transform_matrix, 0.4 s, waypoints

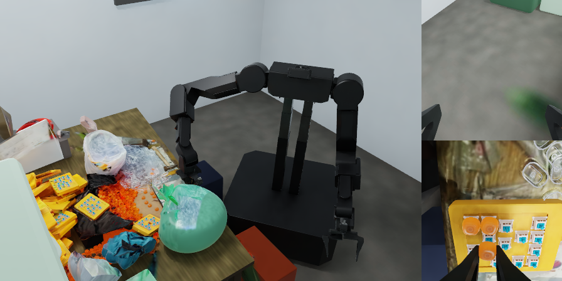R 393 -420 51, 1 0 -100, 78 -62 1, 16. L 609 279 78, 83 9 -55, 1 -99 -15, 99. Base. Camera 1624 100 1222, -78 -26 -56, -32 95 0
right matrix: 0.622 0.783 0.008 0.393 0.783 -0.622 0.000 -0.420 0.005 0.006 -1.000 0.051; gripper: 0.016
left matrix: 0.555 0.007 0.832 0.609 -0.123 -0.988 0.090 0.279 0.823 -0.152 -0.547 0.078; gripper: 0.099
base: 0.000 0.000 0.000

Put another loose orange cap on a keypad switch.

right matrix: 0.623 0.782 0.008 0.392 0.782 -0.623 -0.002 -0.421 0.003 0.008 -1.000 0.050; gripper: 0.013
left matrix: 0.556 0.008 0.831 0.609 -0.122 -0.988 0.091 0.279 0.822 -0.152 -0.549 0.078
